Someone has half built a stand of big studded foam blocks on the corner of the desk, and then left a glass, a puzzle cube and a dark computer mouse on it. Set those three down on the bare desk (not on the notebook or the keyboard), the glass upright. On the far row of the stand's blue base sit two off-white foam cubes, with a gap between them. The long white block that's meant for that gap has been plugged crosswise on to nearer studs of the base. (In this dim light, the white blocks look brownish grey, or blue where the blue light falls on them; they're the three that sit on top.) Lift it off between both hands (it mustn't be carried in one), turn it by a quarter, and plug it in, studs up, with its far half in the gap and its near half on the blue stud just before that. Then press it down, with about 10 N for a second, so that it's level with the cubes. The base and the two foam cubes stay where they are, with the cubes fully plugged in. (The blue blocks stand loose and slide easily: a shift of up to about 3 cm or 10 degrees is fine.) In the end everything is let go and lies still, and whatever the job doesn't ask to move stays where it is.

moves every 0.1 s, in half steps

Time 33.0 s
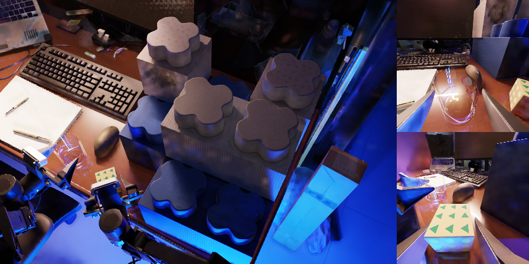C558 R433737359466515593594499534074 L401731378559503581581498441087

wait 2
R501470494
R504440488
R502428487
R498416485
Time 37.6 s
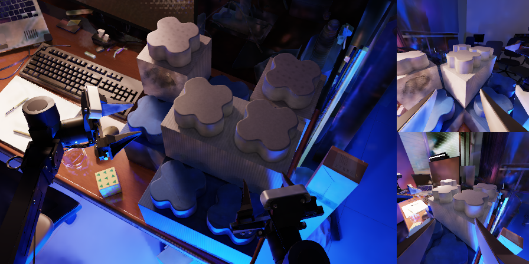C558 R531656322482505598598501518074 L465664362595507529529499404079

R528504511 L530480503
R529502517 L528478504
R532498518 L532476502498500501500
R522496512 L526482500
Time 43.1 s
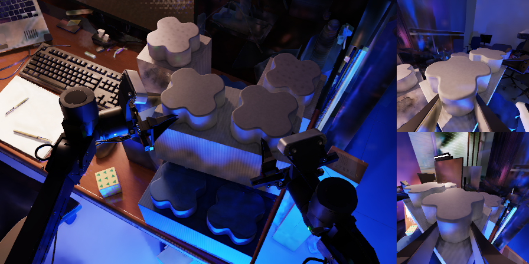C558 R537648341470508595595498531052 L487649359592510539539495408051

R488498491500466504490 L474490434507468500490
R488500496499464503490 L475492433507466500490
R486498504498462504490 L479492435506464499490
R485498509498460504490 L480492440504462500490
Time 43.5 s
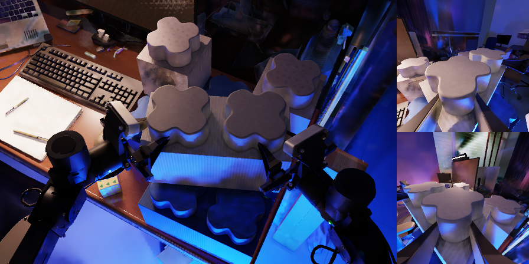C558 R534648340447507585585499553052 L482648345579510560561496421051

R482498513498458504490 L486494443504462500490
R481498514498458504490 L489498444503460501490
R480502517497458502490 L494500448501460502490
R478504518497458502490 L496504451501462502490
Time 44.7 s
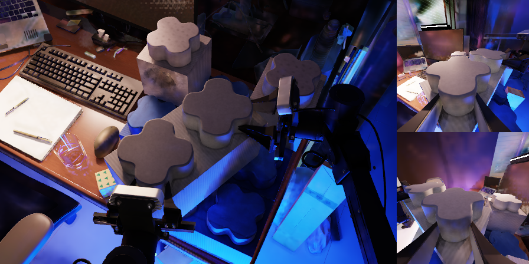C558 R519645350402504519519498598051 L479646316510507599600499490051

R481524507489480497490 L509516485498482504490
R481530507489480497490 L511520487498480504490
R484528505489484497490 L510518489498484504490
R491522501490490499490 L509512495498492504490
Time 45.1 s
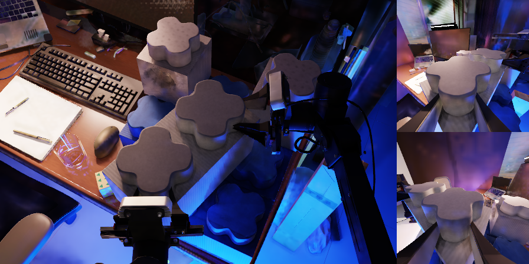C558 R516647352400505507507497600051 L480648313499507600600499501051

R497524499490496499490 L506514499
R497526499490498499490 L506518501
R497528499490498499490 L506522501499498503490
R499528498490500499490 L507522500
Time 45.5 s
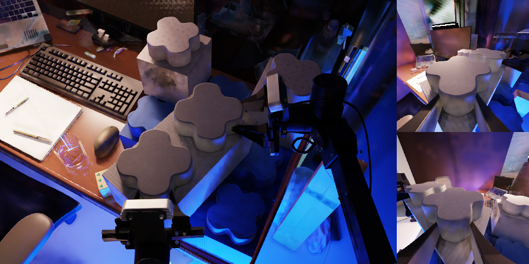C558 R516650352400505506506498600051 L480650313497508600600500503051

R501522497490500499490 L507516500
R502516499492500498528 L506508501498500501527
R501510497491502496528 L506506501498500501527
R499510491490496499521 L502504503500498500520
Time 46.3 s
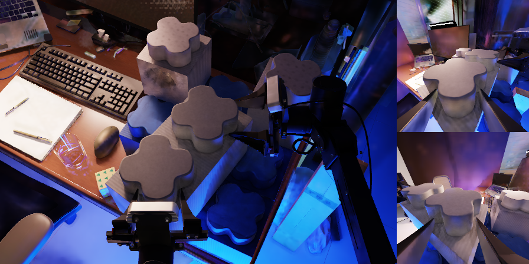C558 R516652353400506508508501600078 L482652313499508600600502501077

R499502494
hold
hold
hold
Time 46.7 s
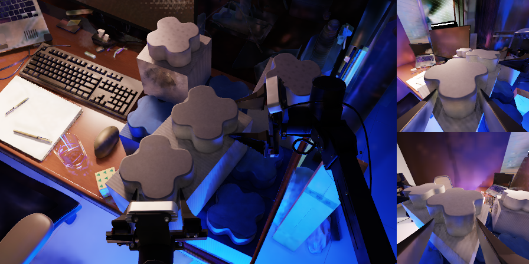C558 R516652352400506507507502600078 L481652313498508600600501502077

hold
R529496498498504501500 L498498471500502500500
R557490498498510501500 L497496441500504500500
R568482477500520500500 L484494435500516500500
R559478455503526501500 L468494444503526501500
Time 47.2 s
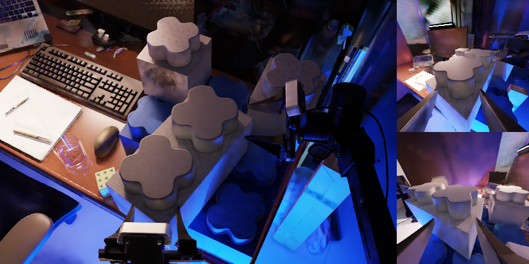C558 R526652349401506515515504599078 L479651304504507600600500496077

R518478442506528499500 L468494463503530501496
R492484441506530499500 L479496478502530503500
R475490440503530501500 L488502488500530504500
R474492443501530502500 L489506493500530504500
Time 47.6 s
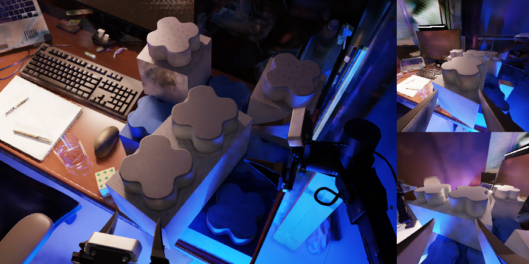C558 R524650336405507531531502595078 L473649300521506598598499479073

R475490445503530501500 L486506497500532504500
R477492444503530501500 L487504498500532504500
R477494446501532502496 L489506502500534504500
R473494448501534502500 L490508504499534506500
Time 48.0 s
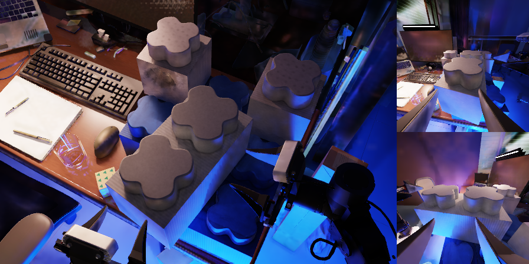C558 R518649322411506545545500589076 L467649301537505593593499463073

R469494453500538500500 L491508505499538506500
R467498457498542501500 L491508505499542503500
R465500465497546499500 L493506507499548503500
R463500471497548499500 L494506509499550503500
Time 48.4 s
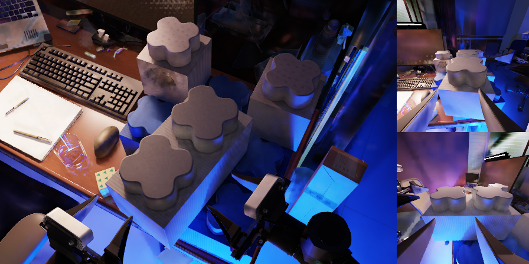C558 R508648310423507563563499578074 L462650305555506583583499445073

R463500478498550501500 L495504508498552501500
R462498481499550503500 L495498508500552500500
R462494488499550503495 L496492509502552499500
R463486490500550504495 L497490514504550500500
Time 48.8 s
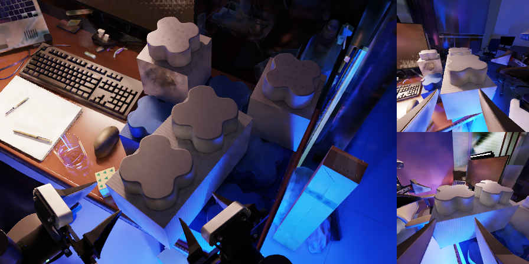C558 R497650304442510581581497559071 L458651310576508564565496424073

R465482493501548506500 L499490517504546500500
R468486494501542506500 L500488516506540501500
R479486496501534506500 L502490511504532502500
R485488498500528507500 L502492508503526501495
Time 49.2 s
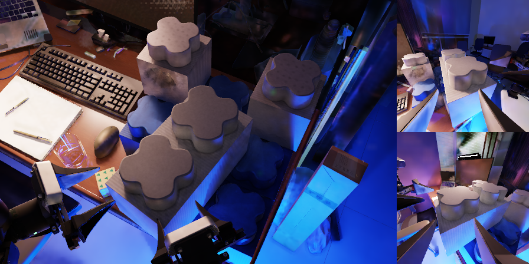C558 R490649302459509591591496542070 L457650315587507549549497413073

R488488500500524507500 L502496508500524500495
R490492499501522506500 L502496508500520500500
R492494498500518504500 L502496503500516500500
R494492499500516504500 L501496502500514500500
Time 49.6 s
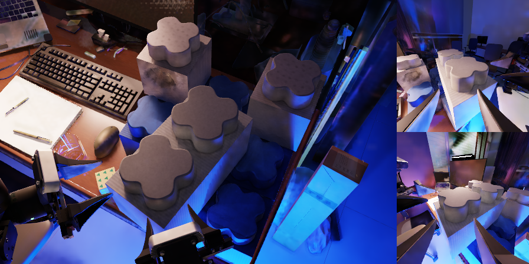C558 R486649302469508595595497531070 L457649318592507539539497408069

R497492499500514504500 L503498501500514500500
R497494499500514504500 L503498501500514500500
R494496499500514504500 L504496502500514500500
R497496499499512503500 L503496501500512500500
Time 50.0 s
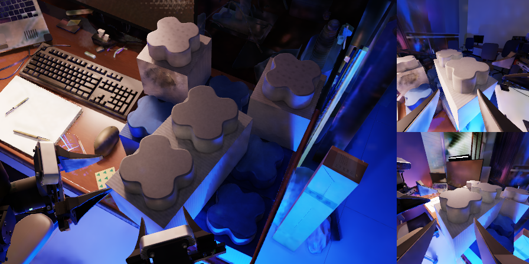C558 R484648301475508596597498526070 L457649320594508534534498406069

R503496501499508503500 L503498493499508498500
R506496501499506503500 L504498491501506497500
R506496501500506504500 L504496491
R506496501500504504500 L504498491
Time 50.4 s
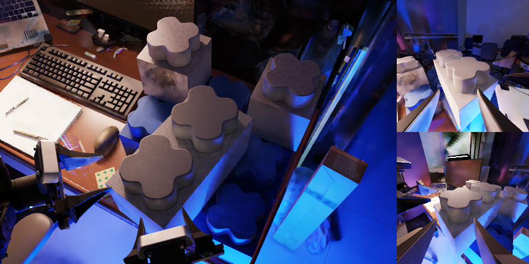C558 R484648301476508597597497524070 L457649321594508532532499405069

R506496501 L503498489
R503496501 L502498492
R503496501 L501500497
hold
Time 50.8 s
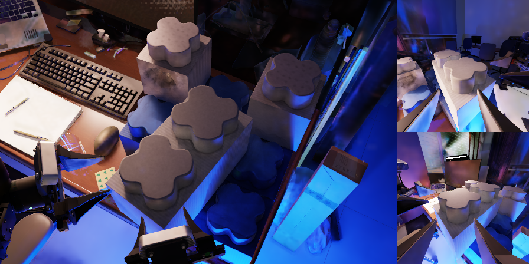C558 R484648301478508597597499523070 L457648320595507530530499405069

hold
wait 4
R495514526 L525510503500508500500
R487526552 L551520506500518500500
R482526563 L561520512500514500500
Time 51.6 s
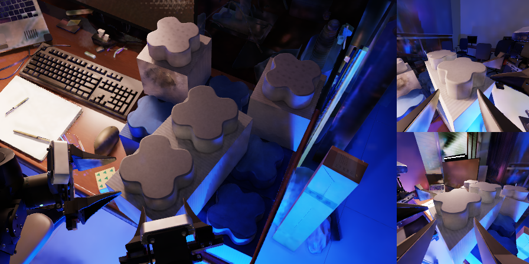C558 R484650307479508598598500521070 L463651320597507523523498403069

R479518557 L560516517
R488508533501496497460 L534504514501498502461
R493500511501498497460 L511498510501496502461
R496498500502498499475 L500500507501496502475
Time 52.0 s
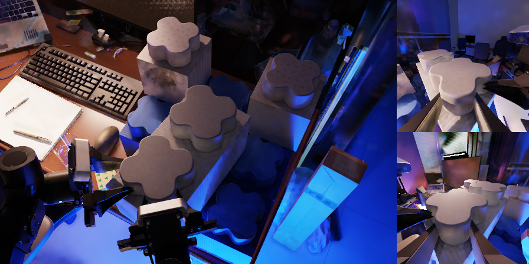C558 R482652313479508598598499521052 L469652321597507521521498402051

R496498500502496499479 L500498504501498502479
R496498500500496500479 L500500504500498500479
R497500499499496498479 L502500503500498500479
R505476511499490498490 L506476513503492501490
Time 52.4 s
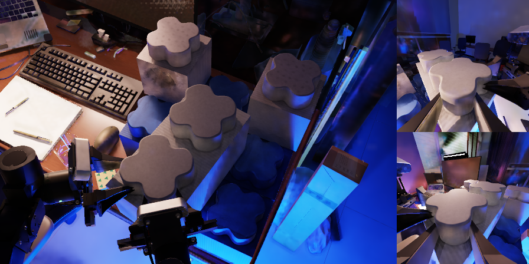C558 R482651314479508597598499521052 L469652322597507522522497403051

R509452523499484498490 L509452523501486502490
R511458522502484499490 L509456523503486501490
R507476515502486499490 L508474516503490501490
R505488511499490498490 L506486513503492501490
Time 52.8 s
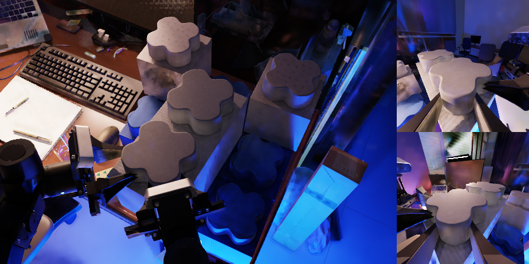C558 R484646318472508596596500528051 L471646325595508529530496405051

R504488510499490498490 L505488511503492501490
R504488507501490497490 L506488510504494500490
R504488507502490499490 L505486511504494500490
R503488505502490499490 L505484509504494500490
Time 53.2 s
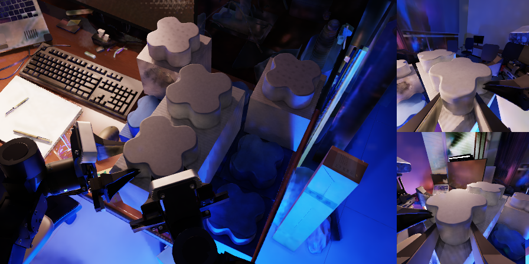C558 R485644321469508595595500532051 L472645327594509533534495406051

R501490502502492499490 L503488505504496500490
R499494498 L502492503
R497494495 L501492502
R497494495 L501492502
R497494495 L501492502
R497494495 L500492500
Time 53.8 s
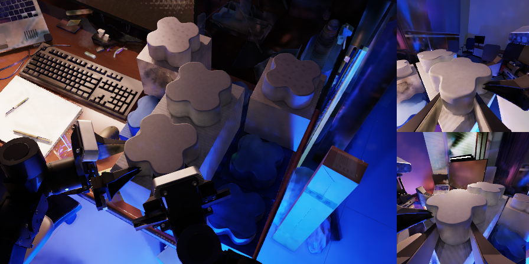C558 R486644321468508594595499533051 L472644327594509534535495406051

R497496495 L498494501
R495496496 L498494501
R495498496 L500496500
R495498496
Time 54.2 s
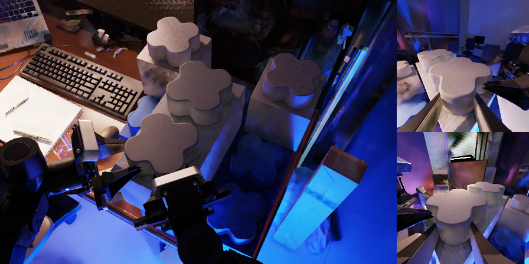C558 R486643321468508594595499533051 L472644327594508534535496406051

R495498496
R495500496
R493500497
R493500497
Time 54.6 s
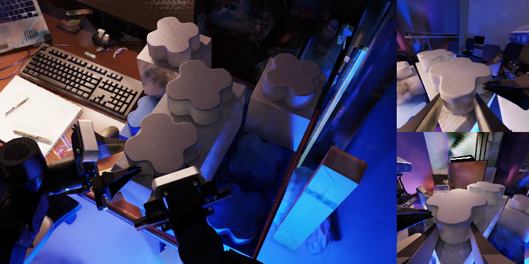C558 R486643321467508594594499533051 L472644327594508534534497406051

R493500497
R494500499
R503502517499496503490 L507500519501498502490
R513504537500492504490 L516500537502494503490
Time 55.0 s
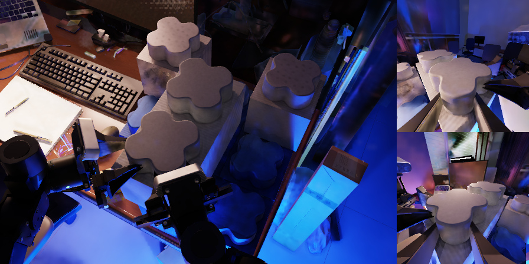C558 R487643323466507594594500534051 L473643329593508535535498406051

R525508555499494503490 L527506556
R527510563 L531512566
R529512567 L534512571
R527512568 L534514571
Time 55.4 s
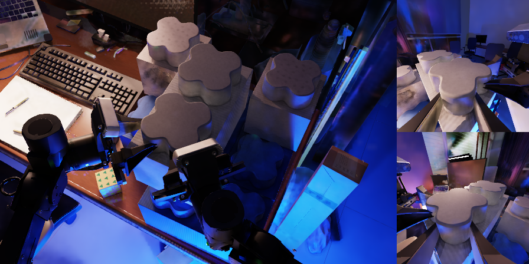C558 R493645335465508593594501535051 L479645341593509535535500406051

R527512568 L533514569
R527510568 L531512570
R527508568 L531510570
R527506568 L531510570
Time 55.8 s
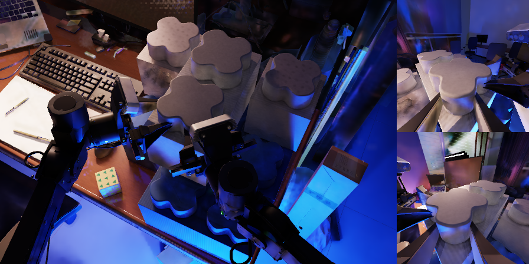C558 R500647349465508593594501535051 L486647355593509535535500406051

R526506566 L532510567
R526508566 L532512567494496499490
R515506544 L521510546493496500490
R506504525 L510510527493496500490
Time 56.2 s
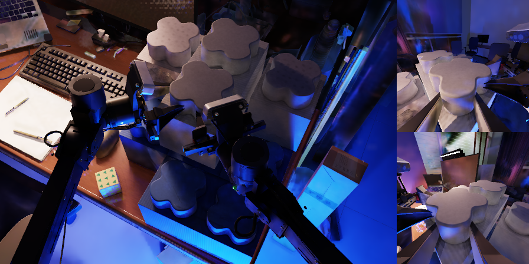C558 R505648359465509593594501535051 L491648365593509535535500406051

R502502518 L507508519494496501490
R504508521 L509512523
R502524515 L508528516496496500490
R498536508 L504540510494498499490
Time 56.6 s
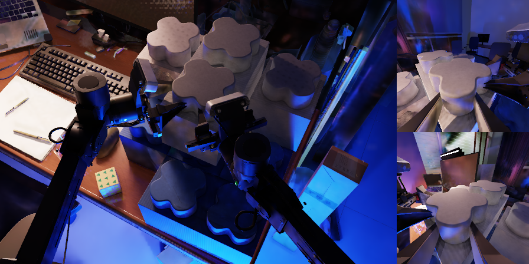C558 R506650361465508593594501535051 L492650368593509535535500406051

R497542502 L501548506494498499490
R497534499 L501540502
R496526498 L500530500
R496510498 L500514500
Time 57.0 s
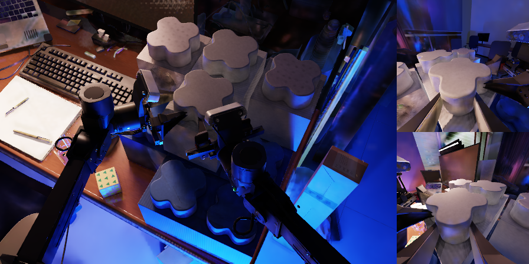C558 R506659362465510593594501535051 L492659368593510535535499406051

R496506498 L500510500
R498506497 L500512500
R499510498 L500514500
R499508498 L500512500
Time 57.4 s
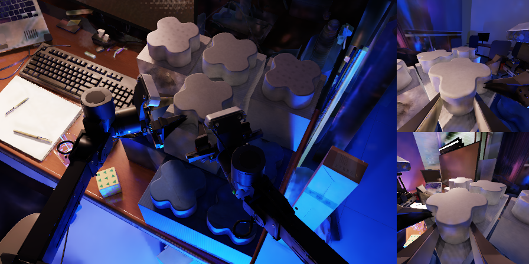C558 R506663362465510593594501535051 L492663368593509535535499406051

R499508498 L500512500
R499508498 L502512499
R497508499 L500514500
R497506499501498502516 L500510500496496500515
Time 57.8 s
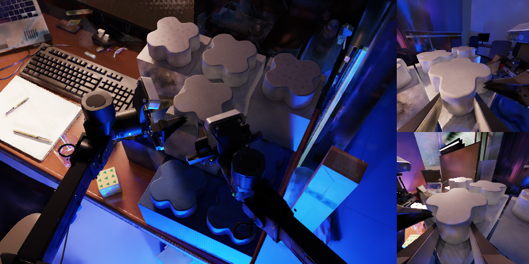C558 R505664362464508593593500536052 L491664368593508535535500406052

R499506498501500502516 L501510502494496501515
R504504502500502500512 L502510499494498501512
R521506511500512500500 L504510495491500501500
R523506511497514499500 L504508495490500499500
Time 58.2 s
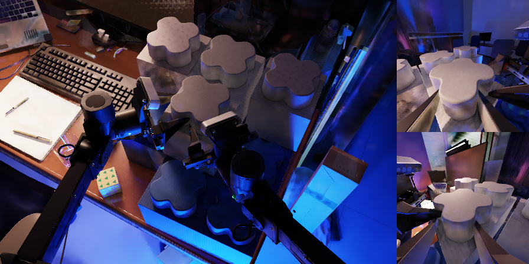C558 R502664360458507591591501542066 L491664369592508537537503407065

R524506513497514499500 L504510495490500499500
R523506511499514498500 L504508495490500499500
R521504511500512500500 L501506497493500500500
R514504508500508500500
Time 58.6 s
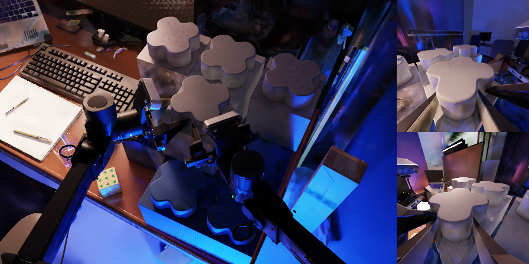C558 R504664361462508592592500538066 L492665369592510537537499407065

R508502505
R504502502
hold
hold
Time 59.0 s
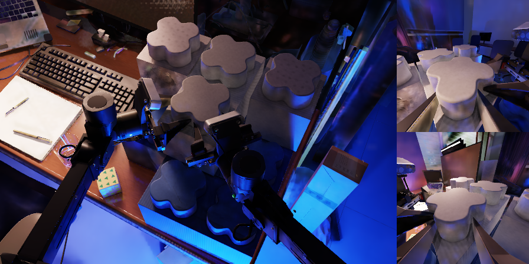C558 R505664361463508593593500537066 L492665369592510537537499407065

hold
hold
R498482501493498497500 L499478498499500503500
R498464501486498492500 L496456498497500507500
R497452499480496491500 L494442499497500507500
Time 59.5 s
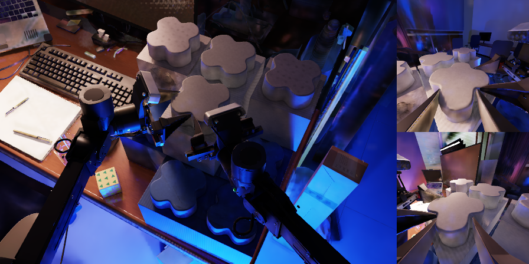C558 R505658362464512592593500536066 L491658368592511537537499407065

R493462497477496489500 L496454500494500509500
R493486497482496490460 L496480505493500507460
R495502496486496492460 L496496505494500506460
R493510497492496495460 L499508506497500502460
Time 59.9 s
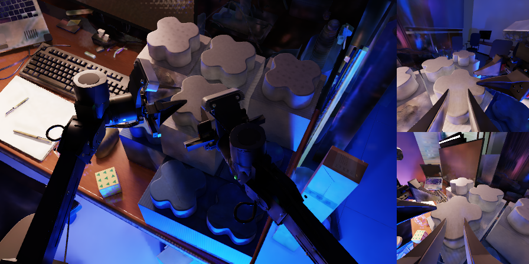C558 R505653362464521591593499537026 L491651367592515536537498407026

R495508496496496498468 L499512506498500501467
R496514498497498499481 L499520506500500500480
R496522498 L499520503
R498518497 L499518503
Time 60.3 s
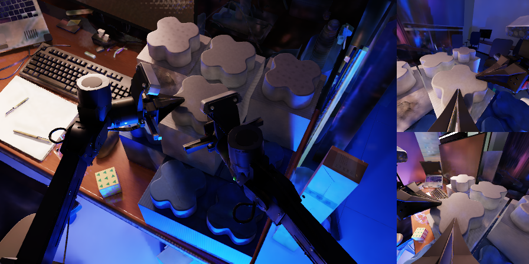C558 R505656362463522590593499538000 L491656368592516536537496407000

R500506496 L499504503
R498514497 L499506503
R498520497 L499512503
R498526497 L499518503
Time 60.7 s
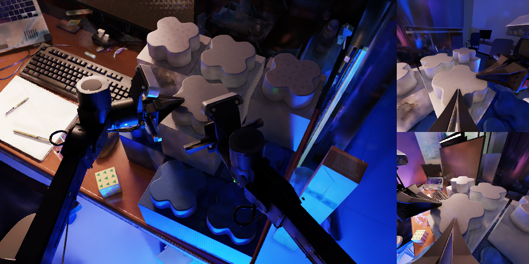C558 R505656362463519591593500538000 L491656368592514536537499407000

R498530497 L499524503
R498532497494498494500 L499524503
R498532497492498495500 L499522503495500503500
R498532497491498494500 L499522503492500502500
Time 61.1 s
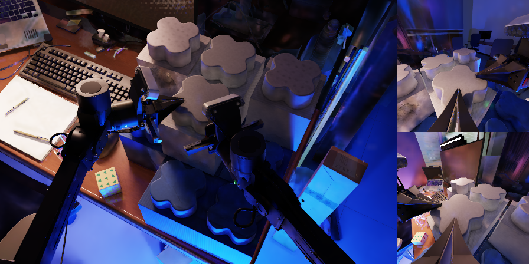C558 R505656362463517591593501538000 L491656368592513537537501407000

R498532497490498492500 L500522504492500502500
R498532497490498492500 L500522504492500502500
R498532497490498492500 L500522504492500502500
R498530497490498492500 L500522504492500502500
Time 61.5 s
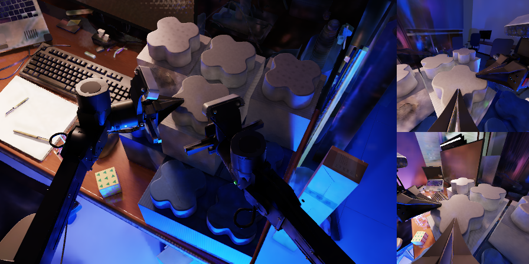C558 R505656362463517591593501538000 L491656367592513536537501407000

R499530498491498494500 L500520504492500502500
R499526498492498495500 L501518502494500501500
R500524500492500495500 L501518502
R500524500492500495500 L500518504494498501500
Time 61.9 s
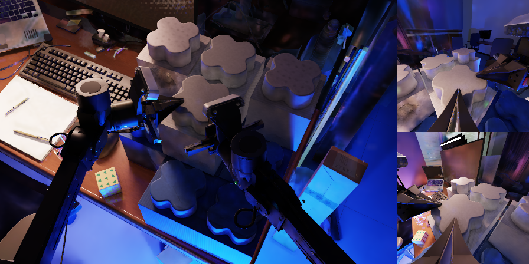C558 R505656362462517591592501538000 L491656367592513536536501407000

R500524500494500494500 L500518504494498501500
R498524501494500494500 L500518504494498501500
R498524501492500495500 L499518503494498501500
R497524499492498495500 L499518503492498502500
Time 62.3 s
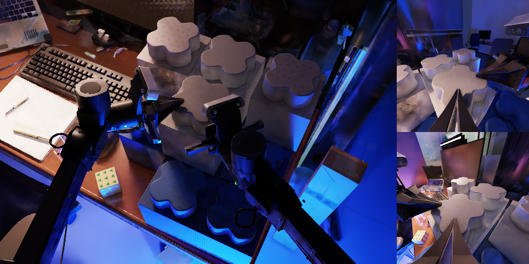C558 R505656361462518591592501538000 L491656367592513536536502407000

R497524499494498494500 L500516504492500502500
R498522501494500494500 L500516504492500502500
R498522501495500496500 L500516504
R498522501495500496500 L500516504
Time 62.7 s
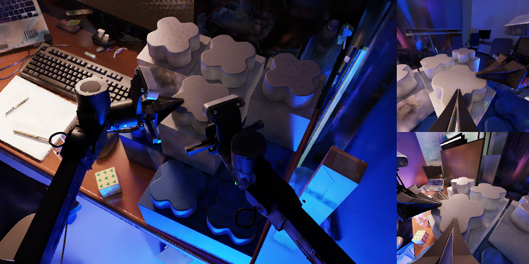C558 R505656361462518591592501538000 L491656367592513536536501407000

R498522501493500497500 L500516504
R498522501492500495500 L500516504
R498522501494500494500 L500516504
R498522501494500494500 L500516504
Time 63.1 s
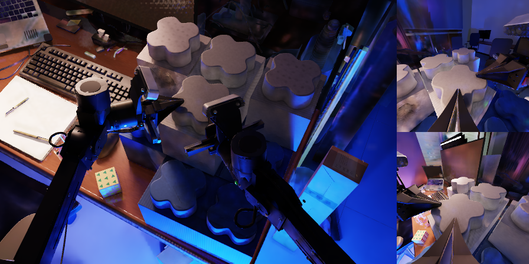C558 R505656361462518591592501538000 L491656367593513536536501407000

R498522501495500496500 L500516504
R501494494495500496514 L494488501496498500514
R503468489496500498507 L486462499496498500507
R512446462506498501540 L460442489500498496540
R518422442517498508540 L437422478508498490540
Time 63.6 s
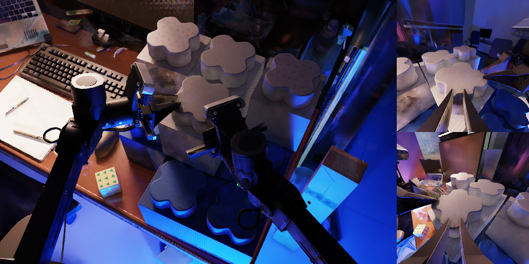C558 R506656357463525590592498538030 L486656368592517536538492408028

R525398430527498514540 L427400465518500487540
R532382429534500517540 L431392456521502485540
R530386442532504518535 L444406459522504486536
R525396452530504519519 L453420465520504490520
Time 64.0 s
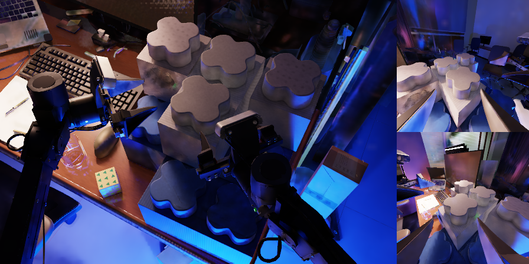C558 R511646345461516591592498540084 L473644363592509538538492408083

R518422475524502516506 L477438474517504494506
R511438491520502514500 L495452480517504497500
R508444498516502511500 L501456483518502498500
R507444496516502511500 L501458483518502498500
